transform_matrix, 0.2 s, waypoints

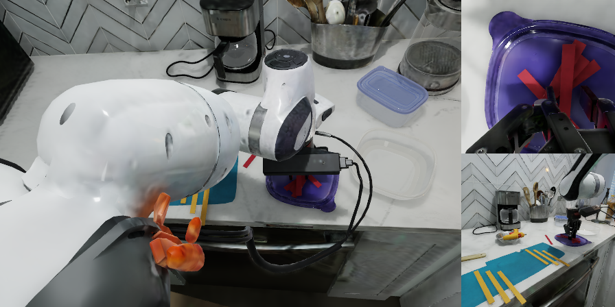R 439 -162 23, -1 -11 -99, -15 98 -10, 33. Camera 27 -191 702, 53 25 -81, 26 -96 -12
matrix: -0.988 -0.151 -0.006 0.439 -0.150 0.983 -0.106 -0.162 0.022 -0.104 -0.994 0.023; gripper: 0.033

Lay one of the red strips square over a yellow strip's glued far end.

matrix: -0.988 -0.153 -0.005 0.439 -0.152 0.983 -0.108 -0.162 0.021 -0.106 -0.994 0.024; gripper: 0.029
